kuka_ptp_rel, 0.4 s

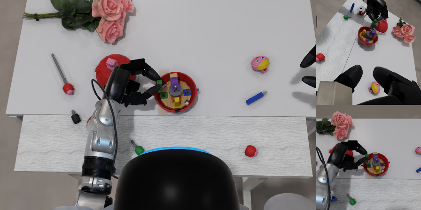R joints -59 -90 82 23 51 -44 -2, 300 -250 204, 12 82 -55, 89 15 43, 16, tips -8 66 125, -12 89 122, -48 36 55. L joints -21 5 -1 9 18 8 -9, 330 44 107, 8 -97 -21, 99 5 13, 10, tips 16 77 121, 16 92 126, 51 47 52. Camera -1 2 845, 35 5 -93, -1 -100 -6

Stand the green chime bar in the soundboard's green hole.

R: GRIP(21.8)
L: PTP_REL {A1 0.15, A2 -2.30, A3 1.57, A4 3.90, A5 -2.20, A6 -1.39, A7 1.55}
L: GRIP(0.0)
